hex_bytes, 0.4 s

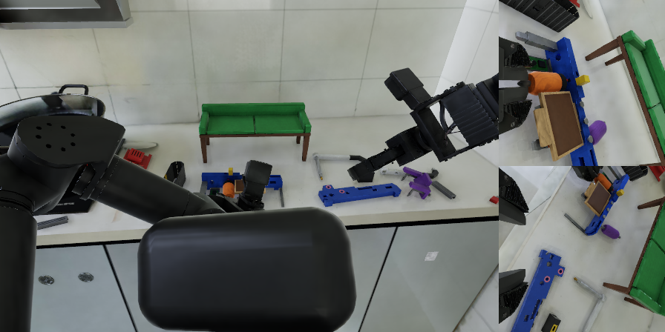R 253 389 572, -36 77 53, 83 0 56, 55. L -53 529 632, -22 44 87, 94 34 6, 8. Camera 562, 0 55 83, 100 0 0

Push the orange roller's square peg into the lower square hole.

8008008008008008005238228168357E57F580BFFF
